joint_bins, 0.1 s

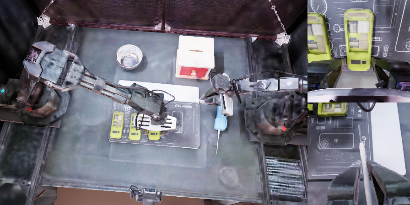R joints -13 -31 68 62 11 -72, 31 -175 106, -1 74 -68, 100 2 1, 7. L joints -7 31 -4 -3 63 -98, -91 2 27, -5 1 -100, 1 -100 -1, 46. Camera -293 4 865, 37 1 -93, 7 -100 2

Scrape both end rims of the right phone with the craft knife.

128 129 128 130 127 126 0 128 128 128 128 128 128 30
